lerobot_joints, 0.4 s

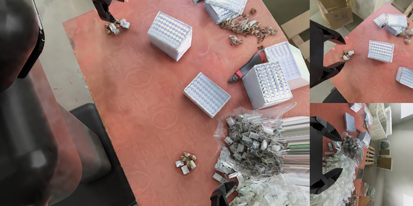R joints 30 -8 -22 -130 1 39 36, 367 -339 188, 79 21 -57, 25 -97 0, 94. L joints 13 53 -15 -134 -8 82 -42, 291 337 120, 19 -2 -98, -73 -68 -13, 66. Camera 167 -207 952, 12 24 -96, 90 -44 0
{"right_j1.pos": 30.4, "right_j2.pos": -7.7, "right_j3.pos": -22.1, "right_j4.pos": -129.6, "right_j5.pos": 1.1, "right_j6.pos": 38.7, "right_j7.pos": 36.2, "right_grip.pos": 100, "left_j1.pos": 13.1, "left_j2.pos": 53.1, "left_j3.pos": -15.4, "left_j4.pos": -134.3, "left_j5.pos": -8.4, "left_j6.pos": 82.0, "left_j7.pos": -41.5, "left_grip.pos": 70}

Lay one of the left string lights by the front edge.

{"right_j1.pos": 30.4, "right_j2.pos": -7.7, "right_j3.pos": -22.1, "right_j4.pos": -129.6, "right_j5.pos": 1.1, "right_j6.pos": 38.7, "right_j7.pos": 36.2, "right_grip.pos": 100, "left_j1.pos": 9.4, "left_j2.pos": 55.3, "left_j3.pos": -20.9, "left_j4.pos": -132.8, "left_j5.pos": -8.3, "left_j6.pos": 82.8, "left_j7.pos": -42.8, "left_grip.pos": 63}
